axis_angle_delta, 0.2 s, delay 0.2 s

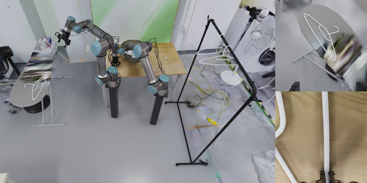R 258 322 17, -24 -8 -97, 33 -94 -1, 7. L 76 862 394, -33 41 -85, 37 88 28, 87. Camera -1387 -127 1539, 65 5 -76, 16 -98 7

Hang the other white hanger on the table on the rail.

right position: 0.1 0.1 3.3; rotation: 0.87 -0.49 -0.05 0.3; gripper: 0.0
left position: 0.0 0.0 0.0; gripper: 8.7
